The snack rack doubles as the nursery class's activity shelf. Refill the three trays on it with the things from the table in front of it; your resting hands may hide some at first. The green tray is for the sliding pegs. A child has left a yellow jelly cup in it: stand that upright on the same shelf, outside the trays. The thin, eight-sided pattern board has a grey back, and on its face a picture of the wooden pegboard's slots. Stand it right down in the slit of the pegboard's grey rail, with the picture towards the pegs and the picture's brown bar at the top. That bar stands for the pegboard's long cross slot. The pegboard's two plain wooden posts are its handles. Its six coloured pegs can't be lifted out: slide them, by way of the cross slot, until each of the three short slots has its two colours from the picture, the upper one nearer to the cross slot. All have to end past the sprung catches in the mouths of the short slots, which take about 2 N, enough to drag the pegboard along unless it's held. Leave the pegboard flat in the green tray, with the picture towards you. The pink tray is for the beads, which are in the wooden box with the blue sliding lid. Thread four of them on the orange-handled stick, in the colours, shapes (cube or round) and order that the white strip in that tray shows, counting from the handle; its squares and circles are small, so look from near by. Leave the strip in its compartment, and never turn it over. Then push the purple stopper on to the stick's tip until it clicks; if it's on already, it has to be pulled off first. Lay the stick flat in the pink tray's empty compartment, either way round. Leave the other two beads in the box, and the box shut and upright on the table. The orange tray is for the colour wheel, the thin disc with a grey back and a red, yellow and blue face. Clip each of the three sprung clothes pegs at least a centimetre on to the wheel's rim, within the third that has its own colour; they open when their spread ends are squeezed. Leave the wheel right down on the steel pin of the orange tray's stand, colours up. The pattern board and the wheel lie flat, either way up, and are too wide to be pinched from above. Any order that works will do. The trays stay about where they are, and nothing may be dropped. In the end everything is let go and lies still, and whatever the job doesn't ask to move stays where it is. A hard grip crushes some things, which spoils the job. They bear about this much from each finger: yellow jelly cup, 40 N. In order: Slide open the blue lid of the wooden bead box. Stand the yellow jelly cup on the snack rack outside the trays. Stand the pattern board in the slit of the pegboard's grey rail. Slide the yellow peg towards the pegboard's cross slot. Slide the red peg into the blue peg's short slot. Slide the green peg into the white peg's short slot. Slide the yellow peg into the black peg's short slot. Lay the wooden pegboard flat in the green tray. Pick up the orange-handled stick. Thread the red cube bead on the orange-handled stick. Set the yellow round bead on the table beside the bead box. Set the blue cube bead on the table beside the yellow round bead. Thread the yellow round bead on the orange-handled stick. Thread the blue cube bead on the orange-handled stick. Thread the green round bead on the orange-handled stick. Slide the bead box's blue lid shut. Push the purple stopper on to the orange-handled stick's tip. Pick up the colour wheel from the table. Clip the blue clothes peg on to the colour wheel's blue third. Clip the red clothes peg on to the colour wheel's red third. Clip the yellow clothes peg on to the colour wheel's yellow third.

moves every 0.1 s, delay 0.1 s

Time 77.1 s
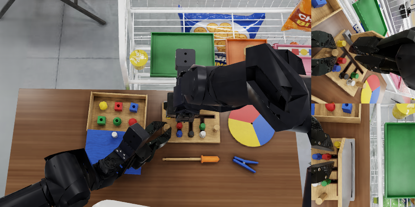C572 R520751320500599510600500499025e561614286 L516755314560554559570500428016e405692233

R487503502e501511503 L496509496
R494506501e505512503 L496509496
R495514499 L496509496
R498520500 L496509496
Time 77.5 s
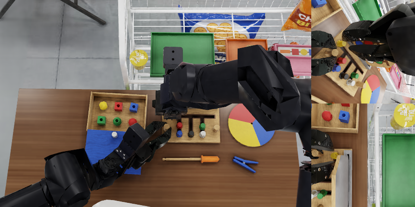C572 R515753322500599511600500500025e559619287 L516755314560554559570500428016e405692233

R500515499 L496509496
R501507499 L496509496
R500501501501501500481 L496509496
R500501500501501500481 L496509496
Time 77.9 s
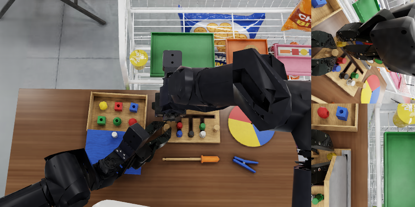C572 R515757322500599511600500499023e558622288 L516755314560554559570500428016e405692233

R500500497499500500486 L496509496
R500500498499500500494 L496509496
R500500498500500500494 L496509496
R500500498500500500494 L496509496
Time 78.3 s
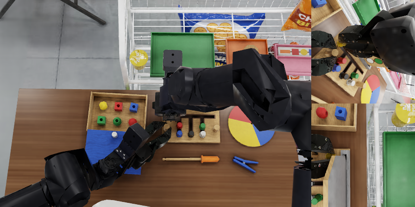C572 R515757322500599511600500499013e558622288 L516755314560554559570500428016e405692233

R502500498 L496509496
R503500498 L496509496
R513500498 L496509496
R523500499 L496509496
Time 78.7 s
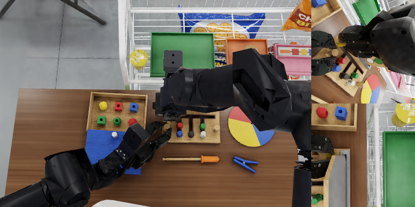C572 R515757322499599511600501499013e559622288 L516755314560554558570500428016e405692233

R530500500 L495509497
R527500500 L495509497
R517500500 L495509497
R514500502 L495509497
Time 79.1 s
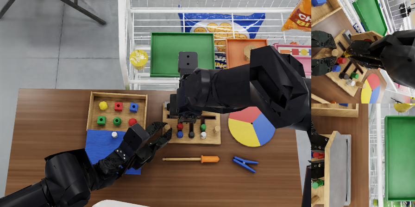C572 R524757321499599511600501499013e564620287 L516755313561554558569499428016e405692233

R518500502 L494509497
R521500503 L494509498
R518500502e499494499 L493509499
R509500502e496495499 L493509499
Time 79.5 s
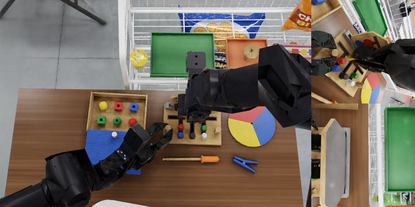C572 R529757321499599510600501499013e566619287 L517755313561554558569499428016e406692233

R506500502 L493509499
R503500502 L493509499
R501500502500500500514 L493509499
R501500502500500500505 L493509499
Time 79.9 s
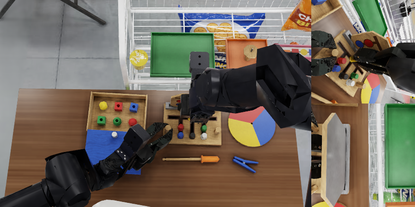C572 R531757321500599510600500499014e565618287 L517755313561554558569499428016e406692233

R501500503501500500491 L493509499
R500500502501500500487 L493509499
R500500500500500500491 L493509499
R500500500500500500494 L493509499
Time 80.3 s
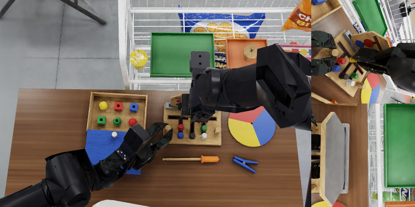C572 R531757322500599511600500499013e565618287 L517755313561554558569499428016e406692233

R500500500500500500494 L493509499
R500500500500500500494 L493509499
R500500497 L493509499
R500500495 L493509499
R500500492 L493509499
R500500491 L493509499
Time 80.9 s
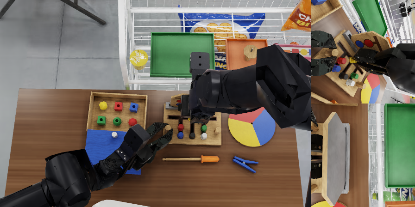C572 R531757321500599512600500499013e565617287 L517755313561554558569499428016e406692233

R500500492 L493509499
R499500493 L493509499
R498500493 L493509499
R498501493 L493509499
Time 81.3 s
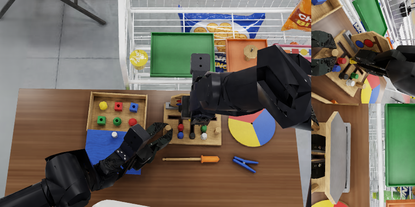C572 R532757321500599512600500499013e565617287 L517755313561554558569499428016e406692233

R498501494 L493509499
R498500494 L493509499
R499500494 L493509499
R498501494 L493509499
R498501494 L492509499
R498501495 L492509499
R498501495 L493509499
R498501495 L493509499
R498501495 L492509499
R498501495 L492509499
R498501495 L493509499
R498501495 L493509499
R501501497499501500490 L493509499
R503501499499502500490 L493509499
R503501500 L493509499
R502501503500501500514 L493509499
R501500504501501500505 L493509499
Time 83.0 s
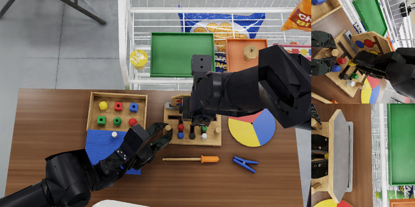C572 R532757319500599510600500497014e566617287 L517755313561554558569499428016e406692233

R501500504 L493509499
R501500505 L493509499
R502499506 L493509499
R501499505 L493509499
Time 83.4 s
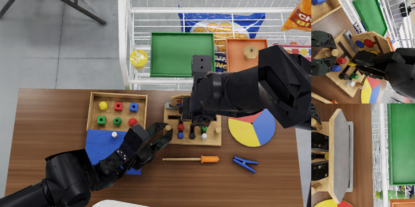C572 R532757319500599510600500497018e566617287 L517755313561554558569499428016e406692233

R501500503500501500488 L493509499
R501500502500500500488 L493509499
R501500500500500500492 L493509499
R501500499500500500494 L493509499
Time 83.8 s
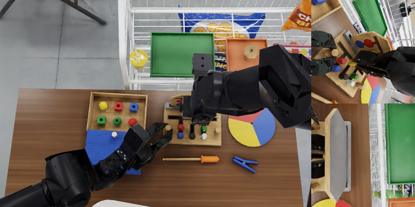C572 R532757320500599511600500496013e566617287 L517755313561554558569499428016e406692233

R500500499500500500494 L493509499
R500500499500500500494 L493509499
R500500497 L493509499
R500500494 L493509499
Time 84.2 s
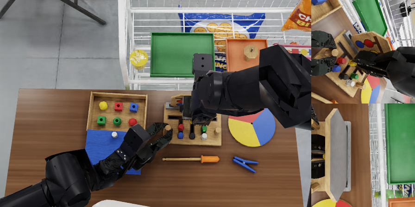C572 R532757320500599511600500496013e566617287 L517755313561554558569499428016e406692233

R500500492 L493509499
R500500492 L493509499
R500501494 L493509499
L493509499
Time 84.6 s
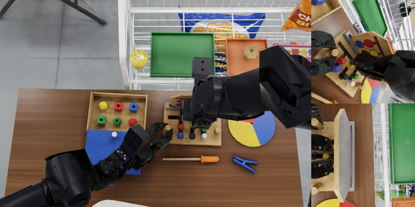C572 R532757318500599511600500497013e566616286 L517755313561554558569499428016e406692233

L493509499
L493509499
L493509499
L493509499
L493509499
L493509499
L493509499
L493509499
L493509499
L493509499
L493509499
R499500498 L493509499
R499500495 L493509499
R499499493 L493509499
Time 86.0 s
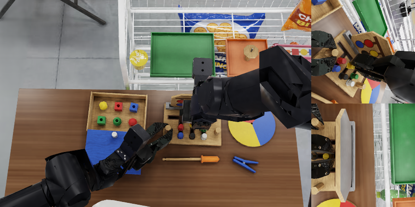C572 R532757317500599511600500496013e566616286 L517755313561555558569499428016e406692233

R498499493 L493509499
R498499493 L493509499
R499499492 L493509499
R499499494 L493509499
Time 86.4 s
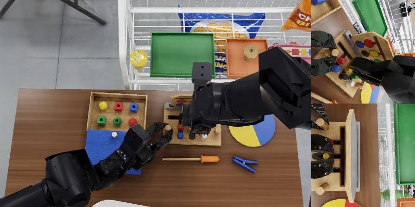C572 R532757314500599511600500496013e566615286 L517755313561555558569499428016e406692233

R499499497 L493509499
R499499500500500500514 L493509499
R499498500500500500513 L493509499
R500486502500500500510 L493509499
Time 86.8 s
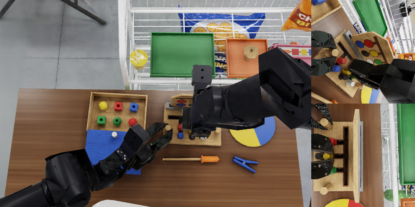C572 R532757312500599510600500496018e567614286 L517755313561555558569499428016e406692233

R500474505501500500505 L493509499
R498479508 L493509499
R498492505 L493509499
R499498502 L493509499
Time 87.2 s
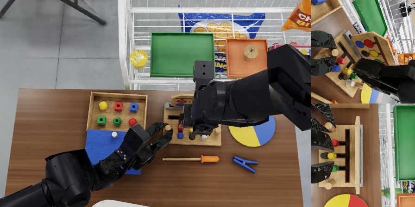C572 R532751312500599511600500496025e568610285 L517755313561555558569499428016e406692233

R499498503 L493508499
R499498503 L493509499
R499498504 L493509499
R499498503 L493509499
R499499503 L493509499
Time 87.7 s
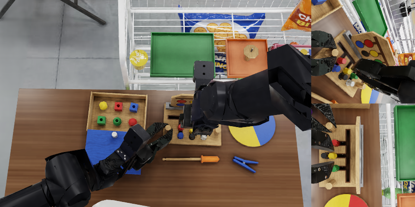C572 R532751312500599511600500496025e568610285 L517755313561555558569499428016e406692233

R499499502 L493508499
L493509499
L493509499
L493509499
L493509499
R505487496502502504506 L496503498500500501490
R510475492504505509506 L500498497502501499490
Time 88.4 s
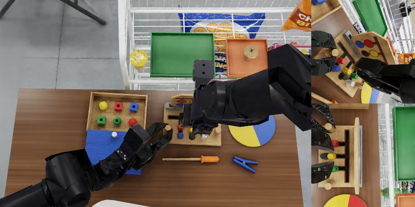C572 R532750313499599512600501496026e569609284 L517755313561555558569499428016e405692233

R517478486505507512505 L500498497502501499517
R520486482506508514500e525478485 L501499499501501499517
R521491480505507513500e513481487 L492488493500500500515
R522492483504506510500 L482476489500500500507
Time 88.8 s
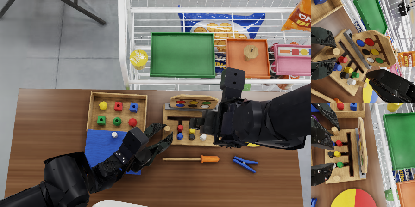C572 R537742309482596522597521487031e581600278 L516755311562554557568500427027e404691232

R516495487503505508500 L483476491500500500500
R509498491497517507500e507498497 L477482498497498503500
R503500495492528508500e513504497 L472482501494498505500
R498499499493528509500 L470479506495498506500
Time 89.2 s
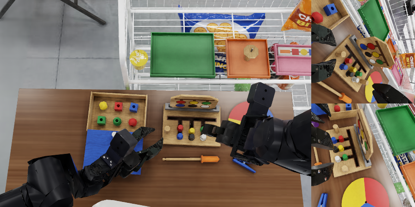C572 R543740305476593527589532468031e586598275 L507749306559559555569498428031e396685231

R497500498492528509500 L469479508495498506500
R497501497491529509500 L468481508494498507500
R496500499492528509500 L468481511494497507500e492486507
R497500500492528509500 L469480511494498506500e494488508
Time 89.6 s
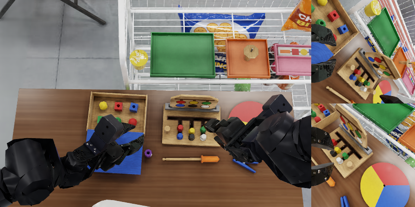C572 R543740305476593527562536430031e596603273 L493744307550572549571498430031e391677234

R497500500492530509500e527522493 L468480510494498507500
R497500501493529509500e524522494 L468481511494497507500
R496500500493528509500 L469481511494497506500
R498500500492530509500 L467481511494497507500
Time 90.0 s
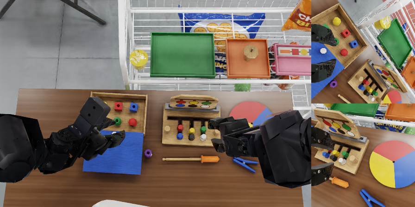C572 R543740305476593527520532408031e606610270 L480739309540582540573498432031e389672238

R498500501492529509500 L468481511494498507500
R498500501492529508500 L469481511494498507500
R499501502492530508500 L468482510494497507500
R499501501493528509500 L471482510494498506500
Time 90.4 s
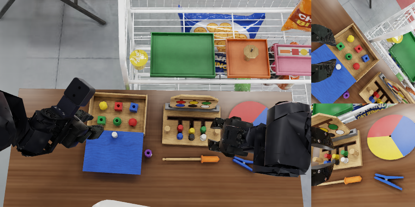C572 R543740305476593527474520406031e611617267 L465734311529591531575499434031e388666244

R500501501491535510500e517521489 L485488508498499503500
R500501500488542512500 L498492507
R499501501488544513500 L502497502e496489502
R501501501488544512500 L501498502e496487503
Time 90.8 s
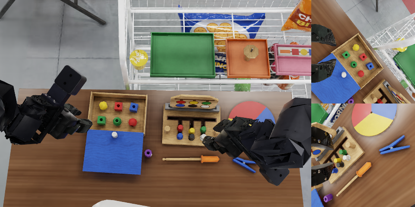C572 R542740305475593527426499433031e617624263 L460731313525593528576499435031e388663247

R501502500488544512500 L499497503
R501502500488544512500e517525480 L501496503
R500502496487543513500e516526480 L502498501
R499502495487543513500 L502500500
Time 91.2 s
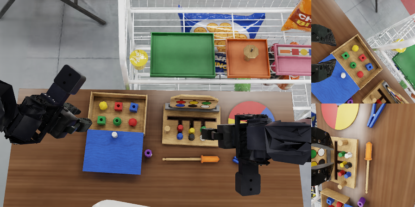C572 R543739306476593527403476495031e623633256 L459730313524593529576500435031e387660247

R499502496487543512500 Le497490503
R499502495487543512500 Le497489503
R499502495488543512500 L497499501
R498502495488543513500e499520497
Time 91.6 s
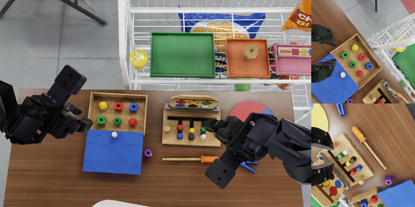C572 R544740306476593527429464560031e626639252 L460730313524593529576500435031e387658248

R497501495487543513500e497522500
R497500496487543513500
R495499497488542512500
R496499499488543512500 Le499492503
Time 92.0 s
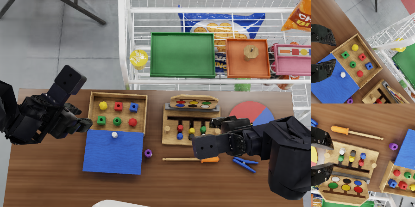C572 R544740304475593526489470595031e625648252 L460730313524593529576500435031e386658248

R497499500488545513500 Le499492503
R499499501487548514500e490545489
R505505501492536517500e509525470
R511510501499525519500e525504453
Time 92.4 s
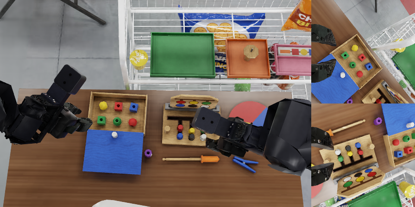C572 R542740305473592529544485589031e623657249 L460730313524593529576500435031e386656248

R520517499504513515500
R514517493504507514500
R513517492503507513500
R513516493503507510500
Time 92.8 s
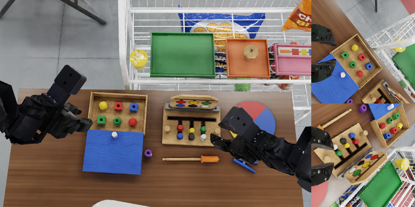C572 R547743308458580543564492577031e631654233 L460730313524593529576500435031e386656248

R511515493502505508500 Le500494503
R506510494500502504500 Le499494503
R506509495500502503500
R504505499502503505500
